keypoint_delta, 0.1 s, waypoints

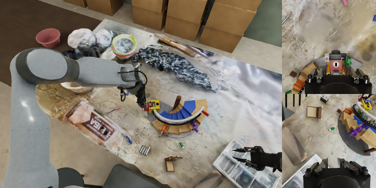R 419 780 168, -43 84 34, 5 -35 93, 28. L 24 846 458, 26 96 1, -2 -1 100, 45. Camera 949, 0 85 53, 100 0 0

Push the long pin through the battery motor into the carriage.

R500500500500501496500498505 L475482503500499505499500496
